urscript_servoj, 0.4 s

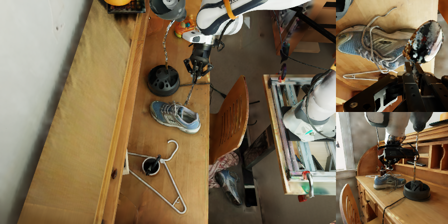R joints -55 11 27 -130 38 125 -124, 487 -131 189, 16 55 -82, -94 34 5, 5. Camera 574 453 1052, 3 -44 -90, -100 -3 -2
servoj([-0.9523, 0.1897, 0.4628, -2.2604, 0.6589, 2.1764, -2.1583])
rq_move(240)

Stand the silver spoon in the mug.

servoj([-0.7475, 0.0453, 0.6012, -2.3008, 0.4508, 2.3276, -1.9328])
rq_move(255)
